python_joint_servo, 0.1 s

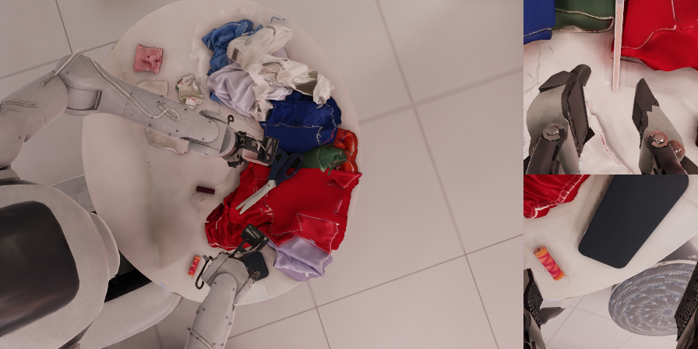R joints -56 -51 35 -104 -50 22 86, 329 -169 129, 6 1 -100, 50 -87 2, 104. L joints 47 -64 -31 -77 46 5 -57, 459 113 103, 29 -21 -93, -59 -81 -1, 29. Camera 440 -58 1575, 3 7 -100, 93 -36 0
right.servo_j([-0.976, -0.889, 0.616, -1.815, -0.868, 0.378, 1.509])
right.gripper.move(0.104)
left.servo_j([0.819, -1.123, -0.537, -1.351, 0.800, 0.086, -0.995])
left.gripper.move(0.029)

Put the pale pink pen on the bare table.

right.servo_j([-0.947, -0.892, 0.600, -1.790, -0.846, 0.356, 1.523])
right.gripper.move(0.105)
left.servo_j([0.817, -1.148, -0.537, -1.321, 0.809, 0.086, -0.977])
